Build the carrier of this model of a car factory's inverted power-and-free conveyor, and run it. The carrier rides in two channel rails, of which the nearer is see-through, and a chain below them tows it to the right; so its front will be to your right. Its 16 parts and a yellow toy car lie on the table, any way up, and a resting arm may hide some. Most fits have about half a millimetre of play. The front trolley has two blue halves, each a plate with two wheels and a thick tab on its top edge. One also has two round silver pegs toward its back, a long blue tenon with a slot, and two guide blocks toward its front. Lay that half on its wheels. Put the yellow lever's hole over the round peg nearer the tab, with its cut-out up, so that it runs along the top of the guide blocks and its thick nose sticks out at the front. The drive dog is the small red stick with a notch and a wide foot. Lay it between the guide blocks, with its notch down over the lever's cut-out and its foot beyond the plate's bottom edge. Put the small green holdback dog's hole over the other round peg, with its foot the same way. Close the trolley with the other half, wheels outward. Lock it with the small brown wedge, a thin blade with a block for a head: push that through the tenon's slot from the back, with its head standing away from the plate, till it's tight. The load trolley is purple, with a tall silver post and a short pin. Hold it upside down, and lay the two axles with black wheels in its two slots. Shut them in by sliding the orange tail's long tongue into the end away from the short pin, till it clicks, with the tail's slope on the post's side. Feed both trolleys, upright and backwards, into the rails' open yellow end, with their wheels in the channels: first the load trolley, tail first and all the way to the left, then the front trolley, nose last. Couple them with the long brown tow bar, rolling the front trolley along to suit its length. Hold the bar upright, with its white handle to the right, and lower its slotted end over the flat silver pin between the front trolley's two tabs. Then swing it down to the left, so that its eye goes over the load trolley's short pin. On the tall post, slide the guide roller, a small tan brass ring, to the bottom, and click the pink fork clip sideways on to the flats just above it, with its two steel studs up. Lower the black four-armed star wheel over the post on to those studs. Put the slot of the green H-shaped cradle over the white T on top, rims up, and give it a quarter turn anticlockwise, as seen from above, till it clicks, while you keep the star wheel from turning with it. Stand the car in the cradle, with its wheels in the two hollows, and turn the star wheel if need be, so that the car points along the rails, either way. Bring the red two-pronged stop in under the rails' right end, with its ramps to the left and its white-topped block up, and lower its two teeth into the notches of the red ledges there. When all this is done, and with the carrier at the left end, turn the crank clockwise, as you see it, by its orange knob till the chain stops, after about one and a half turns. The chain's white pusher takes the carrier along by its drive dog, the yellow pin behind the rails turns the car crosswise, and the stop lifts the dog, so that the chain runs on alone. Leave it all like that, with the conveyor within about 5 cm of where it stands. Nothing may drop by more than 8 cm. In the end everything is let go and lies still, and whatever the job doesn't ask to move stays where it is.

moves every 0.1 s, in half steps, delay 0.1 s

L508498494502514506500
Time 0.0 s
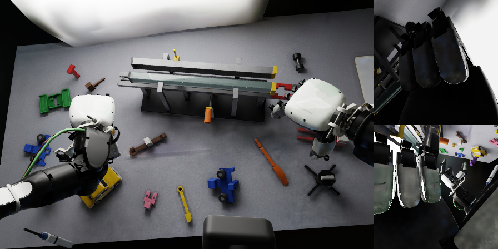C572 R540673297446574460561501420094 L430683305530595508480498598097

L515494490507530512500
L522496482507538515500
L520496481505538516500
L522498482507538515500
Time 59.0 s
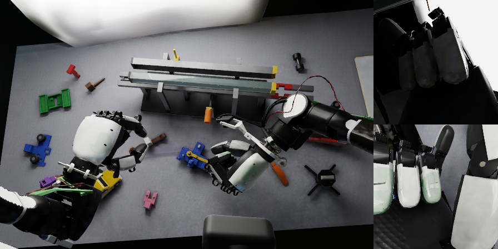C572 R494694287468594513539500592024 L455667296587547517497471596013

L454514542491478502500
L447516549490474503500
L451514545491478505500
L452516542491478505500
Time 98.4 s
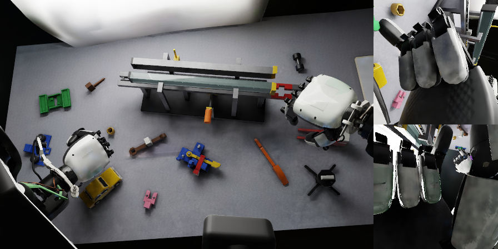C572 R542670298443571459562506422030 L410697299486597521583500556007

hold
hold
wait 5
L515494493503508500496
L533490486506516501496
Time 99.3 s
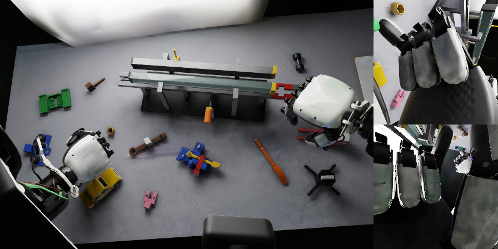C572 R542670298443571459562506422030 L410697298485597522584500555007

L556488477506526498496
L567488474507532496496
L546490483505520496496
L546494483505520496496
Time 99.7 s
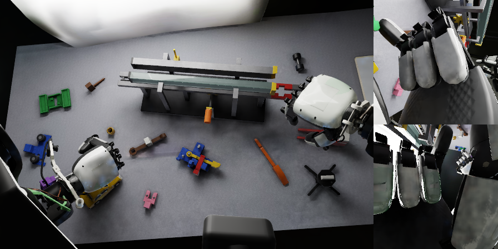C572 R542670298443571459562506422030 L421695293491596527592497539007

L557494482508530501496
L573496479507536499496
L575498478506534498496
L573500482507534496496
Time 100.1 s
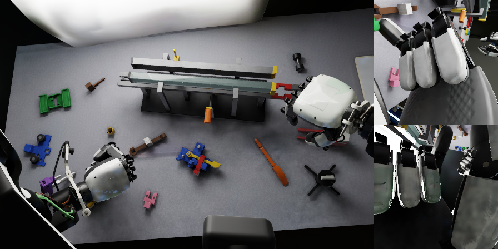C572 R542670298443571459562506422030 L435694290498594535599496514007

L573500485507534496496
L571504489509534498496
L571506492510536500496
L572510493508536501496
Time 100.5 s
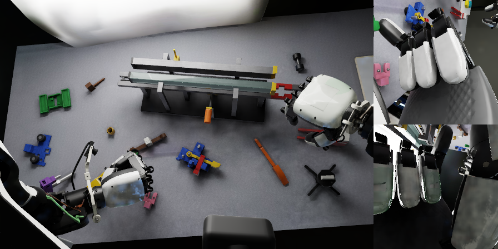C572 R542670298443571459562506422030 L449694287508591540599496489007

L573512498507536499496
L567512500509532498496
L557512503509526498496
L548512502506522501496
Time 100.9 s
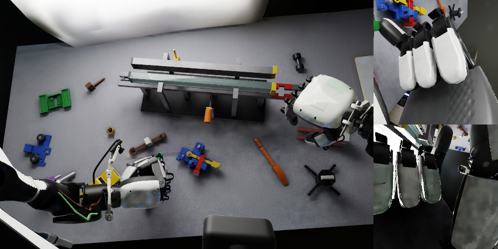C572 R542670298443571459562506422030 L461696286517589541595496469007

L528506503503512500496
L521506504504510499496
L522508505504510499496
L525508505503510497496
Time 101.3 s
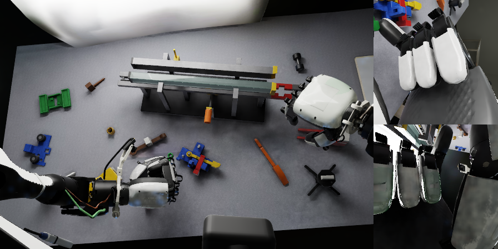C572 R542670298443571459562506422030 L464697287520589542592497462007

L521506504502510499496
L518506503503508500496
L518504503503508500496
L518504503502508499496
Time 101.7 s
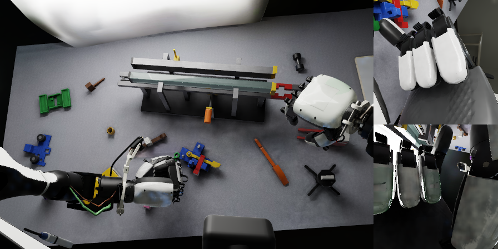C572 R542670298443571459562506422030 L468698287522588542590498456007

L518504503503508497496
L513504503
L507502502
L504500502
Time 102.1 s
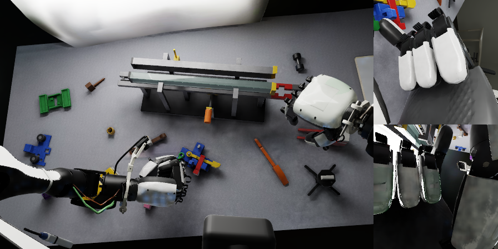C572 R542670298443571459562506422030 L470699287524588542588498453007

L504500502
hold
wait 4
L500500497505496503496
L499502496509494505496
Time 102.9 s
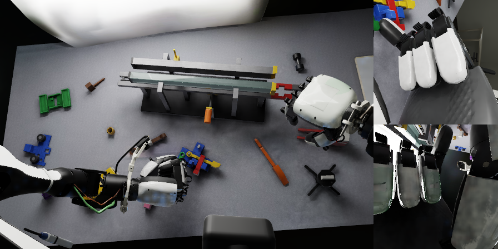C572 R542670298443571459562506422030 L470699288524586545589500454007

L498506494504496505496
L496512495
L496512498
L497514497
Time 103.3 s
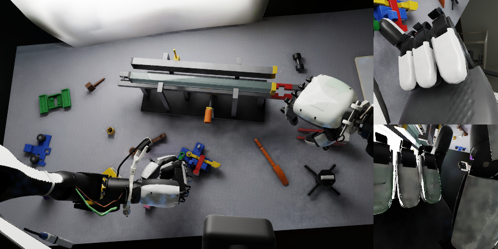C572 R542670298443571459562506422030 L470700287522586546589502455007

L499514498
L499514498
L497512500
L496514498
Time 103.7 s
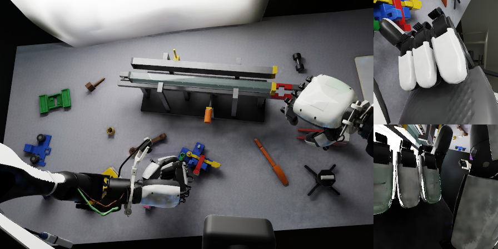C572 R542670298443571459562506422030 L470702287522586546589502455007

L497512497
L499512498
L499508498
L499504498
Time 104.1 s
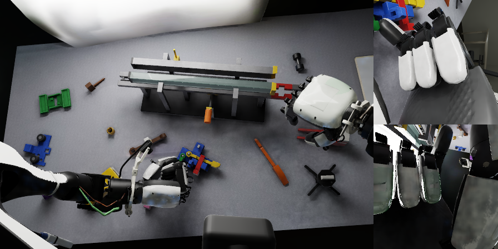C572 R542670298443571459562506422030 L470704288522586546589502455007

L499504498
L497502497
L497502497
L497502497
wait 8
L500500500502500499518
L500500500502500499518
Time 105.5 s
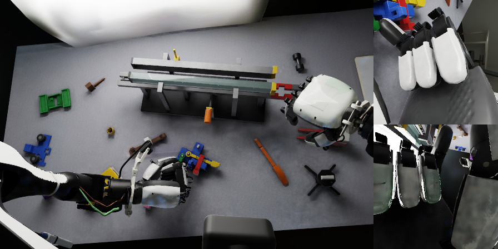C572 R542670298443571459562506422030 L470704287521586547589502455008

L502500499500500500513
L503498503502500499509
L503498503502500499506
L501498502502500499505
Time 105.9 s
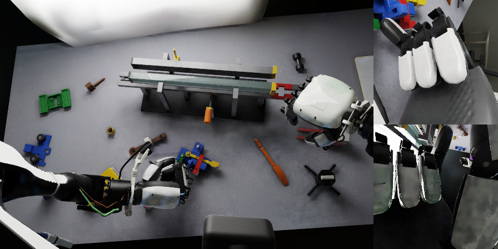C572 R542670298443571459562506422030 L470705287521586546589502455016

L501498502500500500505
L501500502500500500505
L499486496
L496474488
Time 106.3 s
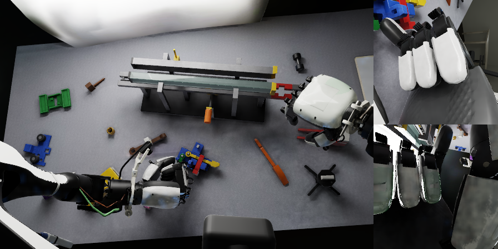C572 R542670298443571459562506422030 L470704287521586547590502455016

L488452476
L482436465
L485454476
L492480491
